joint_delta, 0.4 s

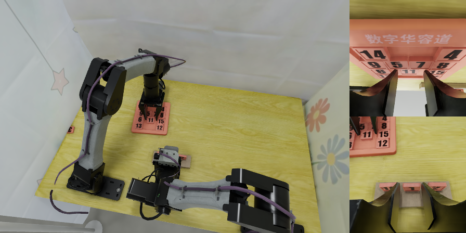R joints 91 116 68 -25 74 73, 151 70 58, 96 8 -27, 9 -100 0, 35. L joints -16 128 97 -73 6 -22, 312 192 21, -26 -3 -96, 12 -99 -1, 41. Camera -86 -3 781, 48 11 -87, 23 -97 0

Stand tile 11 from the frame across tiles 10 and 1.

R452377483482442454499 L507504497507502493499
